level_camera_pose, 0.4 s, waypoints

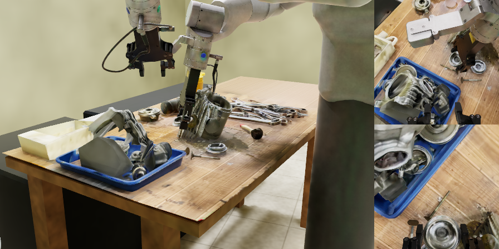R -13 283 958, -22 98 0, -14 -3 99, 54. L -71 131 808, 1 74 67, 100 -1 -1, 36. Camera 373, 0 30 96, 100 0 0
R497571490478598500486497599054 L482533452501574567600499499036

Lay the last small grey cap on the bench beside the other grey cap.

R521576476473593477446505584039
